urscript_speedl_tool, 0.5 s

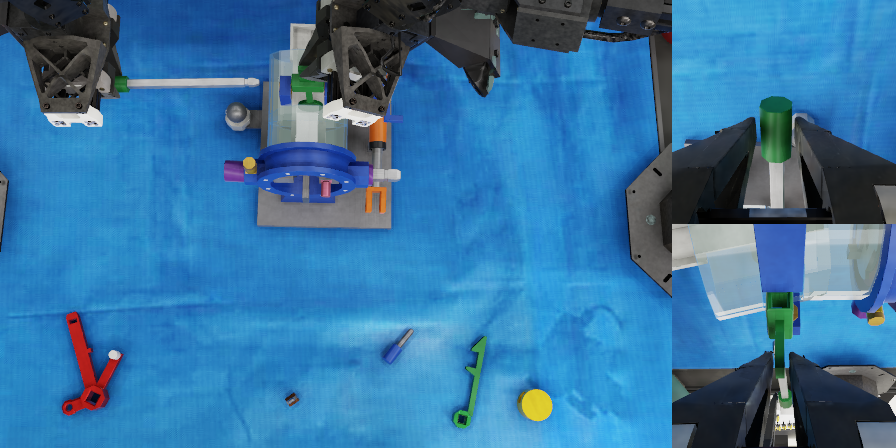R -8 600 284, -49 87 2, -3 1 -100, 4. L -220 647 288, 5 100 -2, -1 2 100, 15. Camera 809, 2 98 21, 100 -2 0

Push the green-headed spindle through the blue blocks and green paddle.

speedl(in_tool([0.005, 0.000, 0.008, 0.00, 0.00, 0.00]), a=5) # right
rq_move(255) # right
speedl(in_tool([-0.012, -0.002, 0.002, 0.00, 0.00, 0.00]), a=5) # left
rq_move(255) # left
